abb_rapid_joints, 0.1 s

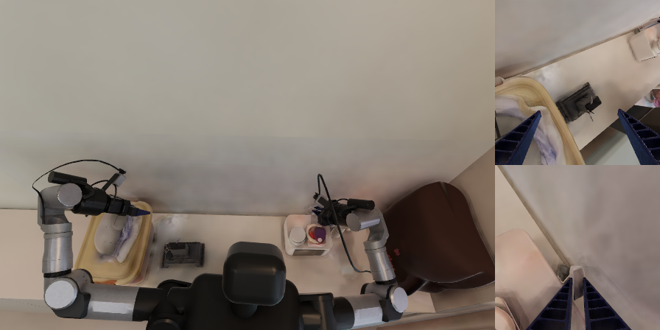R joints -23 -64 -5 -104 -87 75 -131, 448 -286 123, 46 51 -73, 83 -54 14, 15. L joints 30 101 63 -78 132 100 107, 317 409 326, 30 -52 -80, -38 -84 40, 103. Camera -88 -20 1283, 55 4 -84, 6 -100 0
T_ROB_R: MoveAbsJ [-23.0,-64.1,-4.8,-103.5,-86.9,75.3,-131.0], vmax, fine, tool0;
T_ROB_R: g_MoveTo 15.2;
T_ROB_L: MoveAbsJ [30.4,101.2,62.6,-78.4,132.1,100.0,106.6], vmax, fine, tool0;
T_ROB_L: g_MoveTo 103.4;

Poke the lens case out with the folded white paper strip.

T_ROB_R: MoveAbsJ [-22.5,-63.8,-4.6,-103.6,-86.5,74.8,-131.1], vmax, fine, tool0;
T_ROB_R: g_MoveTo 0.4;
